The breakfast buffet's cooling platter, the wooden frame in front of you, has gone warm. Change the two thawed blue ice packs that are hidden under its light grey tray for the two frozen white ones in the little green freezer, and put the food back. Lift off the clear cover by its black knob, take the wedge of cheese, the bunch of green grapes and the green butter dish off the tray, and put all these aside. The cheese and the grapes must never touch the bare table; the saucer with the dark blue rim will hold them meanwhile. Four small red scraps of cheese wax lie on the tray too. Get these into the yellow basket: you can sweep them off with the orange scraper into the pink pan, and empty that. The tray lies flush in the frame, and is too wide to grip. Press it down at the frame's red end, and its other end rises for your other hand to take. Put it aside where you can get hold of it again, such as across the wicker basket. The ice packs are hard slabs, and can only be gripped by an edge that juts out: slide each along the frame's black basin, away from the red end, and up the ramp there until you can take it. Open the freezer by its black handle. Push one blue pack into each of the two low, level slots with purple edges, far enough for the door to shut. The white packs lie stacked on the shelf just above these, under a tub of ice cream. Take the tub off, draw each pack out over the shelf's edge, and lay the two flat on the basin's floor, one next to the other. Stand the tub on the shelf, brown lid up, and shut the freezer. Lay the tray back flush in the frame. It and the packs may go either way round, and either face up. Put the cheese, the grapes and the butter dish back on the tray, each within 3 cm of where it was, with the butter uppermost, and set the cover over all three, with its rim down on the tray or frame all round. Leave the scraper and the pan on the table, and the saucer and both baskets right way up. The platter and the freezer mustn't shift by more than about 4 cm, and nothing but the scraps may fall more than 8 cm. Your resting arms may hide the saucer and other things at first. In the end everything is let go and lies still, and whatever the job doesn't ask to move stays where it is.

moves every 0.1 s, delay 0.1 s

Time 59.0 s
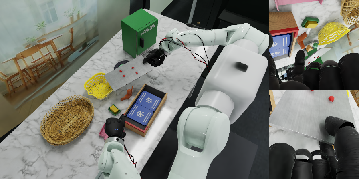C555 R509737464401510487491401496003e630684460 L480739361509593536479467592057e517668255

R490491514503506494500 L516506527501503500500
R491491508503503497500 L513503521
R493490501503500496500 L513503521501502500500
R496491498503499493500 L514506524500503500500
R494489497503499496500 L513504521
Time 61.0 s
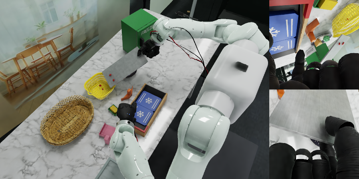C555 R503725467407535496466408483003e614681466 L492744382512592536485466593057e520687265

hold
hold
hold
hold
hold
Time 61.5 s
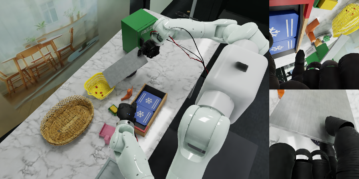C555 R503725467407536496466408483003e614681466 L492744382512592536485466593057e520687265

hold
hold
hold
R489506492498501504500 L500501499500495502500
R478513484497502507500 L499501497500490504500
R476518478496502507500 L503502496500489504500
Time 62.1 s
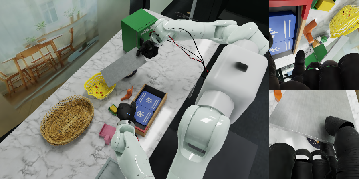C555 R500726466405531497469406484003e613682465 L491744382508593537481465592057e521687264

R476518478495502506500 L503502495500488504500
R476519479495502507500 L502502495500487504500
R477518480496502507500 L503502496500488504500
R477519479496502506500 L503503496500489504500
R475518478495502507500 L503503496500488504500
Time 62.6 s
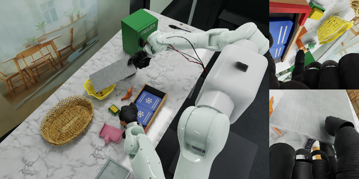C555 R487734456402518499482402491003e606690459 L491745380491592537465462586057e528687261

R477518479495502507500 L503503497500488504500
R479521482496502507500 L504506498501491502500
R481522483496502506500 L503508498501494501500
R485521485496501505500 L501509497500496501500
R491513491498501503500 L501506498
